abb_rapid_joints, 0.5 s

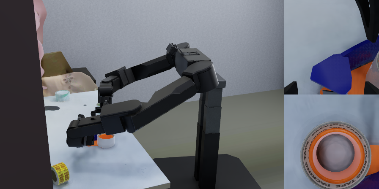R joints -67 13 76 -84 -68 21 72, 541 86 89, 2 41 -91, 100 -3 1, 99. L joints 71 -24 -81 35 -5 -76 63, 644 133 62, -16 -92 -35, -99 17 0, 63. Torso joints 200. Base. Camera 545 1592 796, -11 -93 -34, -99 12 0
T_ROB_R: MoveAbsJ [-66.8,12.9,75.8,-84.2,-68.3,21.0,71.6], vmax, fine, tool0;
T_ROB_R: g_MoveTo 99.0;
T_ROB_L: MoveAbsJ [70.5,-23.9,-80.7,35.4,-4.8,-76.2,62.9], vmax, fine, tool0;
T_ROB_L: g_MoveTo 63.4;
Set_torso [200.0];
Set_base [0.0,0.0,0.0];

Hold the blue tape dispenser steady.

T_ROB_R: MoveAbsJ [-67.8,12.9,77.2,-84.0,-69.5,20.2,69.8], vmax, fine, tool0;
T_ROB_L: MoveAbsJ [69.1,-22.9,-78.2,35.4,-1.9,-76.0,57.3], vmax, fine, tool0;
T_ROB_L: g_MoveTo 64.4;
